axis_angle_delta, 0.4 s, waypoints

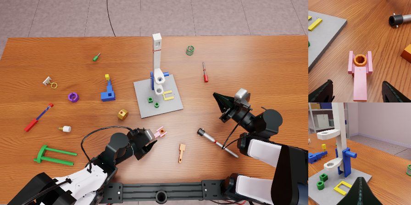R 326 -204 190, 73 69 -1, 69 -73 -2, 0. L 202 40 71, 48 -74 -48, -84 -54 -1, 51. Camera 58 35 795, 37 -1 -93, -2 -100 1

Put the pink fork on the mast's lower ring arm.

right position: 0.0 0.0 0.0; rotation: 0.39 -0.16 0.91 0.1
left position: 0.7 -1.4 -3.1; rotation: -0.13 0.98 -0.18 0.9; gripper: 5.0
